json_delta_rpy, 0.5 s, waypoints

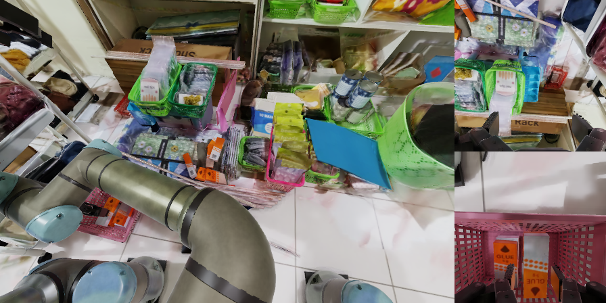R 198 475 105, 9 -1 -100, 13 99 0, 46. L 440 441 551, 55 0 -84, -1 100 0, 87. Camera 77 0 750, 51 6 -86, 7 -100 -3

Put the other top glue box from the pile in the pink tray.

{"right": {"position": {"x": -0.8, "y": -20.5, "z": 31.0}, "rotation": {"roll": 0.0, "pitch": 0.1, "yaw": 0.0}}, "left": {"position": {"x": -0.2, "y": 0.0, "z": -0.3}}}
